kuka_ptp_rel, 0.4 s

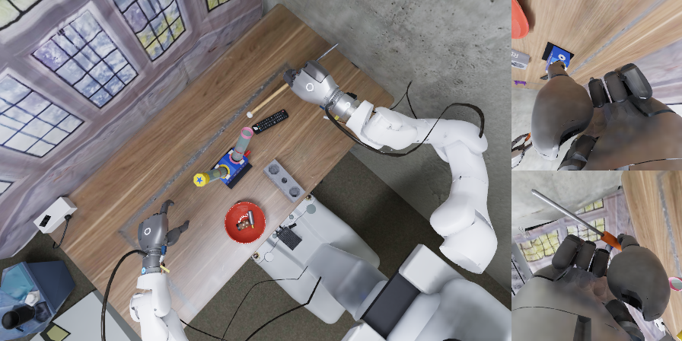R joints -43 -65 0 -139 -68 -1 59, 578 -303 412, 55 -54 -64, -82 -20 -53, 15, tips -44 -149 233, -42 -173 233, -17 -140 135, 2 -140 134, 18 -144 125. L joints 37 59 13 -95 13 -18 -37, 588 253 225, 4 -30 -95, 99 -11 8, 67, tips -69 126 230, -68 206 229, -28 144 137, -6 147 132, 11 152 128. Camera 395 82 1123, 11 -13 -98, -74 -68 0

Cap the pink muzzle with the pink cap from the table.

R: PTP_REL {A1 -8.85, A2 4.74, A3 1.87, A4 -0.80, A5 -7.07, A6 -8.58, A7 1.10}
R: GRIP(0.0)
L: PTP_REL {A1 5.23, A2 3.01, A3 -2.85, A4 0.79, A5 1.12, A6 0.41, A7 2.58}
L: GRIP(69.7)
